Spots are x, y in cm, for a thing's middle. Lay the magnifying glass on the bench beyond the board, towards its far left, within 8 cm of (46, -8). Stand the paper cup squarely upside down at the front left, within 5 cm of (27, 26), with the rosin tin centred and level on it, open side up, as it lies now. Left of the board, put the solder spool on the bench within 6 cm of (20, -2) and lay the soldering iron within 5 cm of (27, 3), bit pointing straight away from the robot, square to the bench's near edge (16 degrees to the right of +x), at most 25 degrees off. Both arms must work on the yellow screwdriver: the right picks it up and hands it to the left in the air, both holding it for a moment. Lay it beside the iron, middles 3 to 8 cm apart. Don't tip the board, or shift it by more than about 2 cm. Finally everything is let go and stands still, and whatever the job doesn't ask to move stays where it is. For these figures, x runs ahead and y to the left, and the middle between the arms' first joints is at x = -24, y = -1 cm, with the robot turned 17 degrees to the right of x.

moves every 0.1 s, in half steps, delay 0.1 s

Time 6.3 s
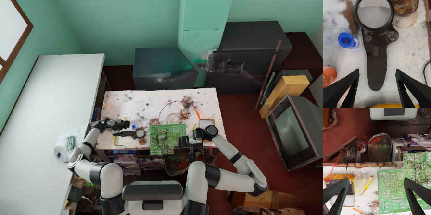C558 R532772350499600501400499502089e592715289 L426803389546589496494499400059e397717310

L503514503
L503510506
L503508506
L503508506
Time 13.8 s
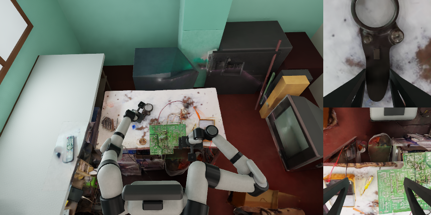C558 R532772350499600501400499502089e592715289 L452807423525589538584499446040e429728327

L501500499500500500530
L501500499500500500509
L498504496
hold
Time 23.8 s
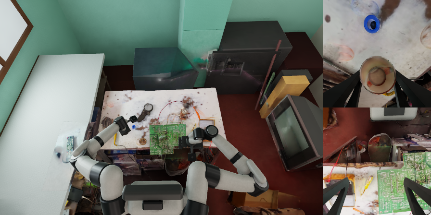C558 R532772350499600501400499502089e592715289 L426797389498600507555507416047e401711315

L511476488481514529500
L510478490483514527500
L510488493481514529500
L510498493481512529500
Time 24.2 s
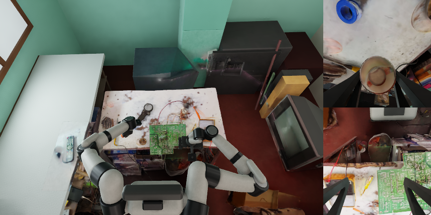C558 R532772350499600501400499502089e592715289 L427796383476597492546504411047e410705323

L513512501487510520500
L513520509493508513500
L509522508495506509500
L507522501495506506500
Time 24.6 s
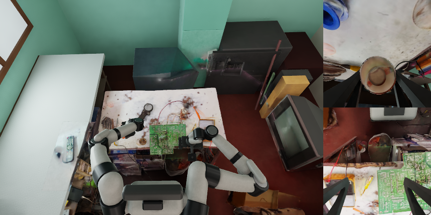C558 R532772350499600501400499502089e592715289 L427799382462591485541502409047e421705328

L508520500494504503500
L508516500494504503500
L507512501496504504500
L510512501
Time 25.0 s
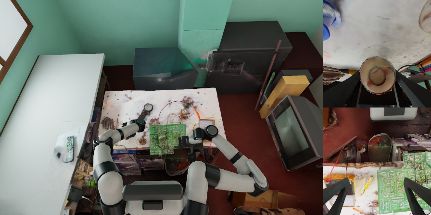C558 R532772350499600501400499502089e592715289 L426802382458589483539501408047e425707329

L510512501497504500500
L506510503496504502500
L504510501496504502500
L507506501
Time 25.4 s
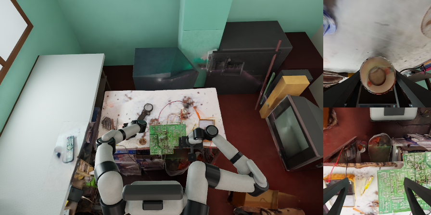C558 R532772350499600501400499502089e592715289 L427804382456588482538501408047e427709330

L507502501
L506502500
L506502500
L506502500
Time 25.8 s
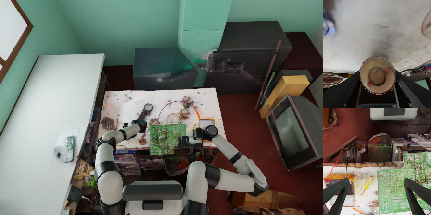C558 R532772350499600501400499502089e592715289 L427805382456588482538500407047e428709330

L506502500
L506502500
L504502498
L504502498
hold
L501502499500500500521
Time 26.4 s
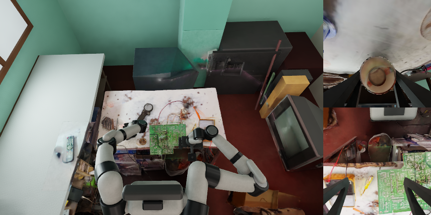C558 R532772350499600501400499502089e592715289 L427805382455588482537500407047e428709330

L501502499500500500521
L497498500500498500512
L493494504
L496494504
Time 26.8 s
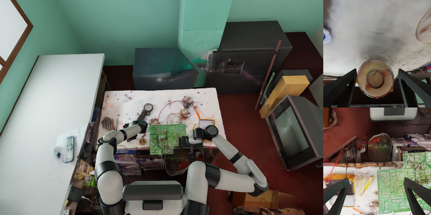C558 R532772350499600501400499502089e592715289 L428806382456588482537499407067e427710330

L497496503
L497498503504500493500
L497498503508500486500
L494498503512498476500
L493502499513498468500
L488506495513498466500
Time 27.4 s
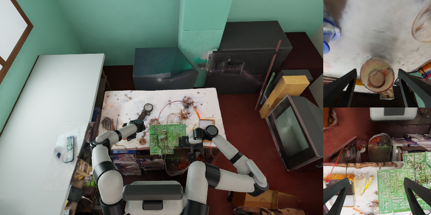C558 R532772350499600501400499502089e592715289 L429805383469594487537500407067e419709327

L487508493512498467500
L490506493513498468500
L494506495514500467500
L491506495513500466500
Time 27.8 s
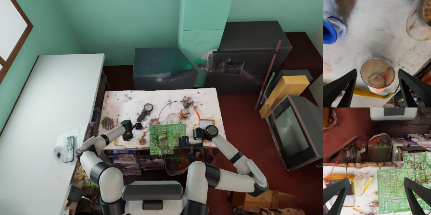C558 R532772350499600501400499502089e592715289 L430805383497600498536499407067e404709317

L488506495512498467500
L491504495514496467500
L496504496514498467500
L493506493513498466500
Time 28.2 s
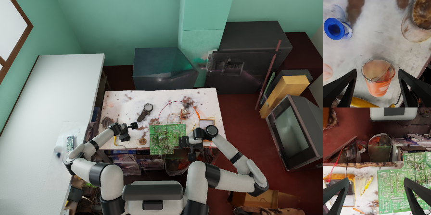C558 R532772350499600501400499502089e592715289 L430805383519598507536499407067e396710309

L493504496513498466500
L494504495513498468500
L496504496513498468500
L496504496513498466500
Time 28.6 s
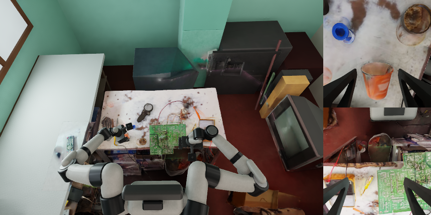C558 R532772350499600501400499502089e592715289 L431804383543589516535499406067e391712302

L490506496513496466500
L491508495512496467500
L496508493512498467500
L498504493511500464500
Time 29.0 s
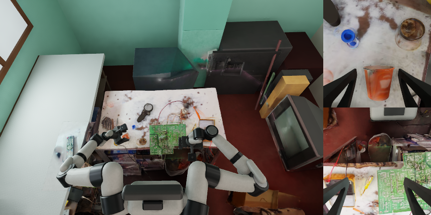C558 R532772350499600501400499502089e592715289 L430803384563573525536501407067e389716298

L497504494511498464500
L504506496511498464500
L507506496511500464500
L507506496506500479500
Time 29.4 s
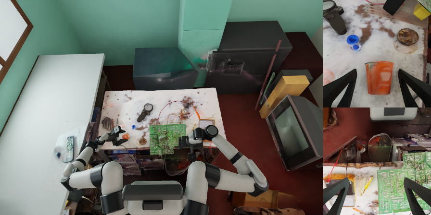C558 R532772350499600501400499502089e592715289 L429803383579553531536501407067e390724295

L506506497501498493500
L504498501
L503496503
L502496504
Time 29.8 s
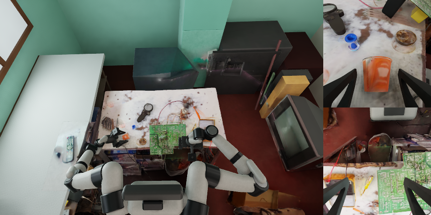C558 R532772350499600501400499502089e592715289 L429804382582547532537500407067e392728295

L502496504
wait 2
L501498501500500500495
L501498501500500500495
L500500500500500500492
L499502499500500500492
L499502499500500500492
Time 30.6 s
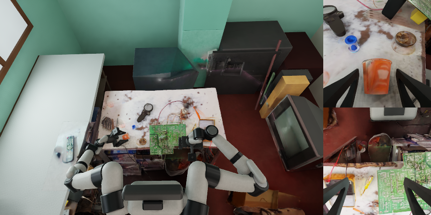C558 R532772350499600501400499502089e592715289 L429804383582547532537500407057e392728295

L499500501500500500492
L500500500500500500492
L500500500500500500492
L497500500500500500492
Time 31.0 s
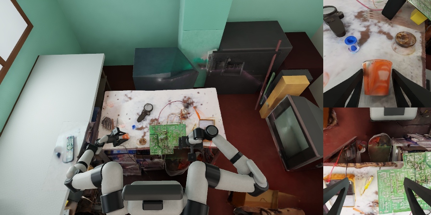C558 R532772350499600501400499502089e592715289 L430804383582547532537500407045e392728295

L497500500500500500492
L499498501500500500492
L501498501500500500495
L500500500500500500506
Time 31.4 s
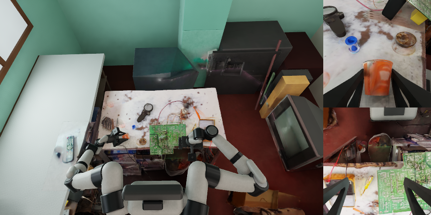C558 R532772350499600501400499502089e592715289 L430804383582547532537500407043e392728295

L499492499499500504500
L500480500499502507500
L497464500496502513500
L494456503496502516500
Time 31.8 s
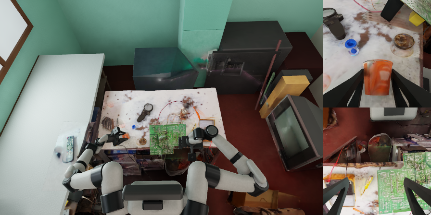C558 R532772350499600501400499502089e592715289 L430801382581549531536500407043e391725295

L493468504500500511500
L492488503
L497508494
L501510493
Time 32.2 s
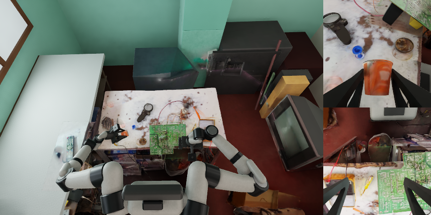C558 R532772350499600501400499502089e592715289 L429795384578554531535503406043e388719294

L500508494
L500508494
L501506496
L500504497
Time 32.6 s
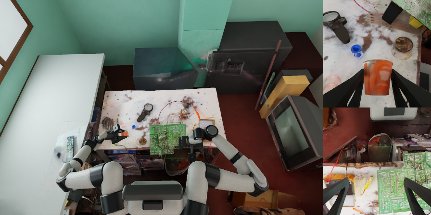C558 R532772350499600501400499502089e592715289 L429796383578554531535502407043e388719294

hold
hold
L487486496497502509500
L476470494495504517500
L462464500498506528500
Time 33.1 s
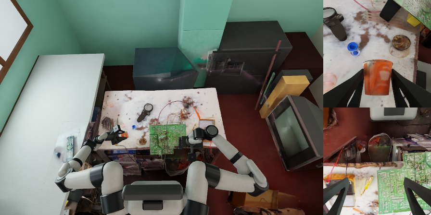C558 R532772350499600501400499502089e592715289 L429796381577557528535500406043e387717294

L455468507500508535500
L456480503497508538500
L460490496496508537500
L462488497496508537500
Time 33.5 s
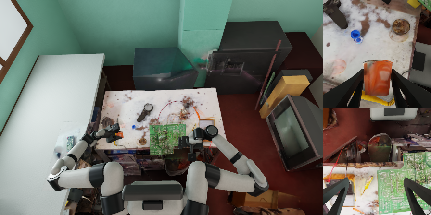C558 R532772350499600501400499502089e592715289 L421792380562575522529504404043e384706294

L460486501496508537500
L462484503496510537500
L462486500496510537500
L463488496496510537500
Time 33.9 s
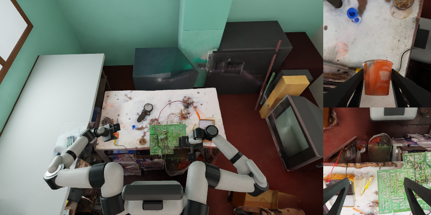C558 R532772350499600501400499502089e592715289 L413792379541590517523508403043e384700294

L463488496494510536500
L463486498494508536500
L463486501494508536500
L467486500494510536500
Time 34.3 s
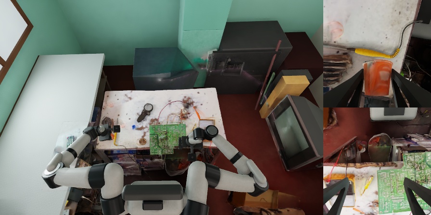C558 R532772350499600501400499502089e592715289 L404791377516598510516508402043e385697295

L470488500494510536500
L470488500494510536500
L469486501494510536500
L469486501496508534500
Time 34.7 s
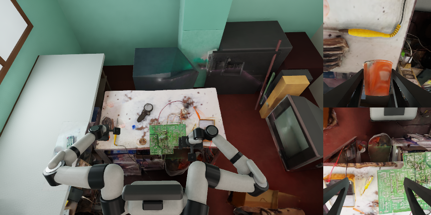C558 R532772350499600501400499502089e592715289 L396791375490599505507505400043e386696297

L469486501496508534500
L470490500494508536500
L472494501494508536500
L477516504494508536500
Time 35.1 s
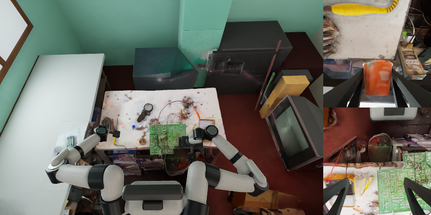C558 R532772350499600501400499502089e592715289 L389790374466594502500502400043e388696299

L477534504494508536500
L494526503495504520500
L506526503496502510500
L500528503498502511500
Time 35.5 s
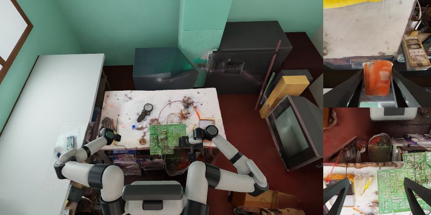C558 R532772350499600501400499502089e592715289 L386795374448585501496499400043e392702304

L496530499496502513500
L505534494495502509500
L503524500499500507500
L499516501499500507500
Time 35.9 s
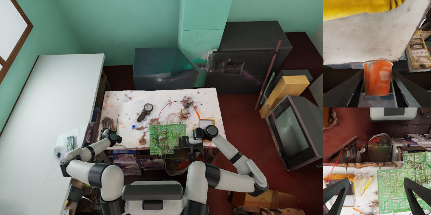C558 R532772350499600501400499502089e592715289 L386801374442582501494497400043e394706307

L499512499
L500512497499500504500
L499510499
L499512499497500506500
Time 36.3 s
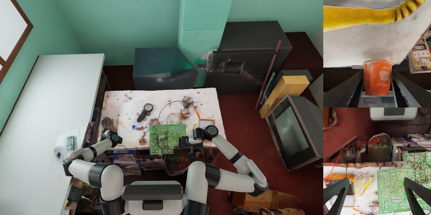C558 R532772350499600501400499502089e592715289 L386803374440580501494497400043e395708308

L499510499
L500508500
hold
hold
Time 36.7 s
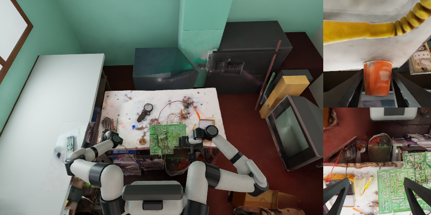C558 R532772350499600501400499502089e592715289 L386805374438579501494496400043e396710308

hold
hold
hold
hold
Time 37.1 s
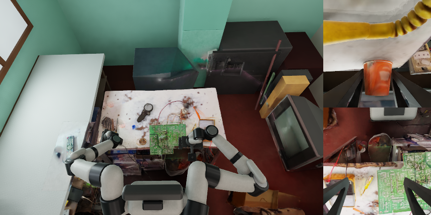C558 R532772350499600501400499502089e592715289 L386805374438578501494496400043e396710309

L500498500499500501529
L500498500499500501529
L501500501500502500518
hold
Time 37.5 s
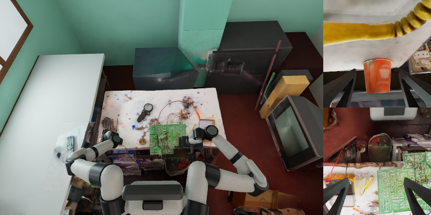C558 R532772350499600501400499502089e592715289 L386805374438578500494495400070e397710309

hold
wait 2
L511478497
L522456494500500497500
L544456503502498489500
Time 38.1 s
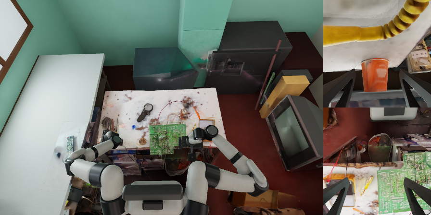C558 R532772350499600501400499502089e592715289 L388803372438579500493494400071e396709308

L557468507502496480500
L569482502499496477500
L542488501500498486500
L543490507502498486500
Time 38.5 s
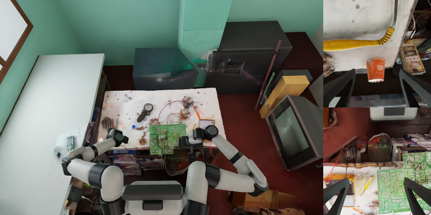C558 R532772350499600501400499502089e592715289 L399799373448585500493495400071e395705308

L558492505501498479500
L577494506500498473500
L547496505501498484500
L548502501501500484500
